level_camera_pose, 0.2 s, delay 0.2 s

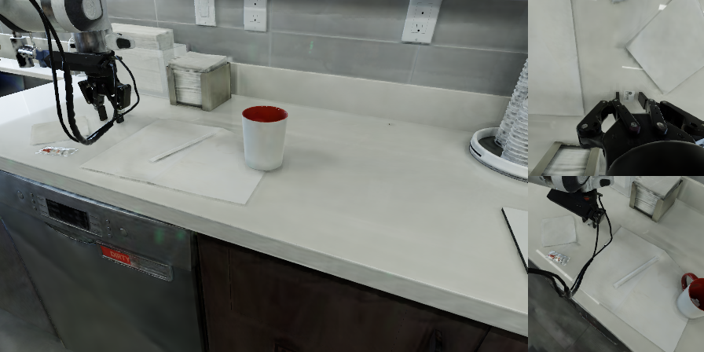R -395 341 840, 0 100 -1, -96 0 29, 48. Camera 352, 1 52 85, 100 -2 0
R401585460500600499404500529048

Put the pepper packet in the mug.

R401587461500600501405500530000
